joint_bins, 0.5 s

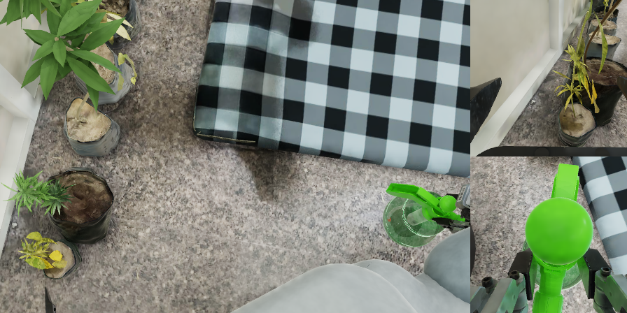R joints -37 -17 -85 113 39 27 6, 82 -394 218, 41 35 -84, 64 -77 0, 35. L joints 111 -75 -52 -98 -20 -20 31, 298 340 228, 93 -24 -28, -26 -97 -1, 101. Camera 115 4 1329, 20 -10 -97, -47 -88 0

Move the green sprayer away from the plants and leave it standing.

123 128 128 116 130 141 124 0 128 128 128 128 128 128 128 255
